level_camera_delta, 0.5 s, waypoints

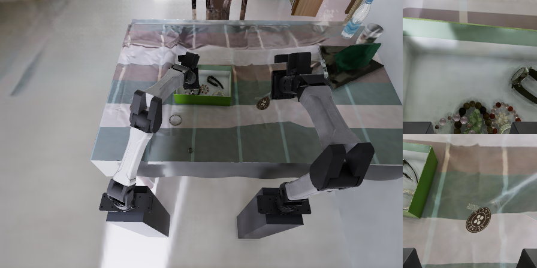R 291 676 551, -6 74 67, 100 0 8, 30. L -40 855 746, 14 78 61, 99 -14 -6, 22. Camera 886, 0 87 49, 100 0 0

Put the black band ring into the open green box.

R500500500500500500501 L498440480501501500499
